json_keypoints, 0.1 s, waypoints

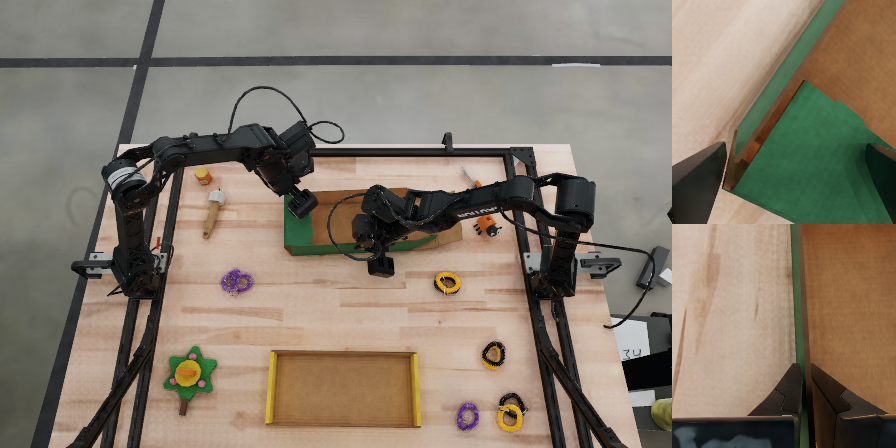R 91 -35 44, -3 59 -81, 100 4 0, 3. L 196 118 65, -9 -26 -96, -75 -61 24, 76. Camera -301 6 1047, 41 1 -91, 0 -100 -1
{"right": {"points": [94.1, -104.9, 141.3, 79.7, -35.1, 44.2, 102.3, -34.2, 44.1]}, "left": {"points": [206.2, 149.8, 180.0, 159.4, 88.9, 76.1, 231.6, 147.8, 53.3]}}

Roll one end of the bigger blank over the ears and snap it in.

{"right": {"points": [98.1, -105.7, 141.1, 86.5, -36.2, 43.4, 107.1, -36.0, 43.3]}, "left": {"points": [197.8, 154.5, 179.8, 159.8, 90.2, 74.6, 220.5, 159.5, 52.9]}}
